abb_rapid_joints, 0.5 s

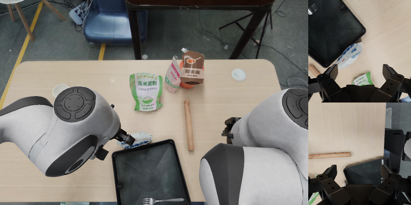R joints 1 -40 1 -153 0 113 44, 335 -245 320, 0 -1 -100, -100 -3 0, 85. L joints -49 -26 27 -152 17 132 124, 378 94 251, 9 -2 -100, 42 91 2, 85. Camera 230 -49 882, 39 4 -92, 7 -100 -1
T_ROB_R: MoveAbsJ [0.6,-39.9,0.5,-152.6,0.1,112.7,44.1], vmax, fine, tool0;
T_ROB_R: g_MoveTo 85.0;
T_ROB_L: MoveAbsJ [-49.3,-26.0,26.6,-152.1,17.4,132.4,124.1], vmax, fine, tool0;
T_ROB_L: g_MoveTo 84.9;

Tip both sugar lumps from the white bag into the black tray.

T_ROB_L: MoveAbsJ [-64.1,-19.2,35.0,-150.7,23.8,138.7,149.9], vmax, fine, tool0;
